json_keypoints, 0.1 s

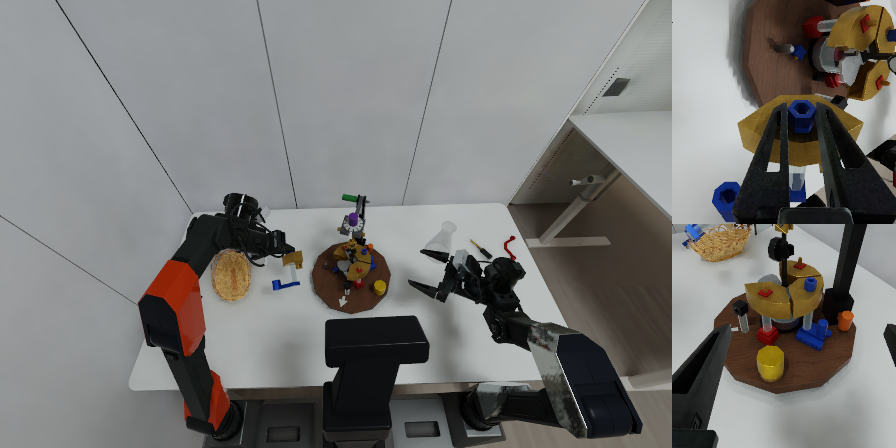R 279 -184 189, 51 85 -10, 86 -51 2, 91. L 350 149 179, 24 -62 -75, -12 -78 61, 16. Camera -75 21 831, 62 0 -79, -3 -100 -2
{"right": {"points": [217.7, -286.3, 201.6, 231.9, -155.6, 188.2, 326.7, -212.6, 190.1]}, "left": {"points": [322.0, 223.7, 268.4, 348.3, 135.2, 189.7, 352.5, 163.1, 167.9]}}

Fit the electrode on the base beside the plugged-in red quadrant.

{"right": {"points": [217.7, -286.3, 201.9, 231.6, -155.5, 188.3, 327.0, -212.7, 190.5]}, "left": {"points": [325.2, 222.6, 265.9, 345.6, 135.8, 184.9, 350.4, 150.8, 172.6]}}
